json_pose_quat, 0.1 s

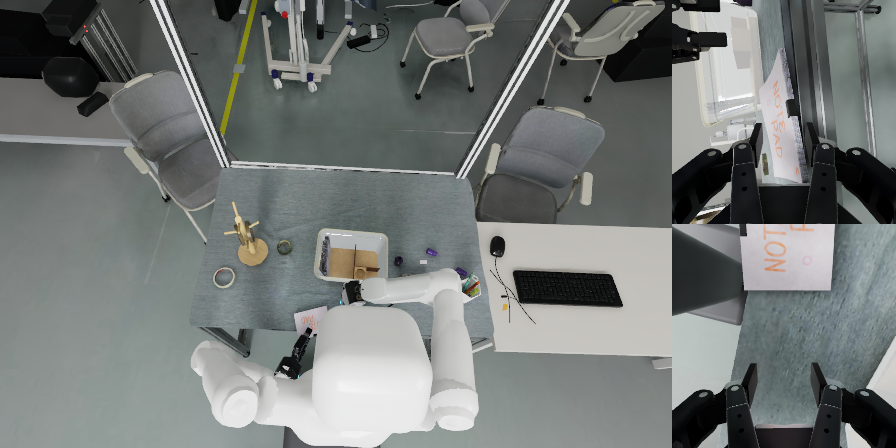R 295 -43 69, 0 0 -100, 97 23 0, 54. L 224 105 13, 87 -42 -24, -22 11 -97, 43. Camera -19 35 1291, 48 -2 -88, 0 -100 2
{"right": {"position": [0.295, -0.043, 0.069], "rotation": [0.001, -0.619, -0.786, -0.001], "gripper": 0.054}, "left": {"position": [0.224, 0.105, 0.013], "rotation": [0.327, -0.418, 0.669, -0.521], "gripper": 0.043}}

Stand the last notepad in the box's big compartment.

{"left": {"position": [0.224, 0.105, 0.027], "rotation": [0.327, -0.418, 0.667, -0.522], "gripper": 0.044}}
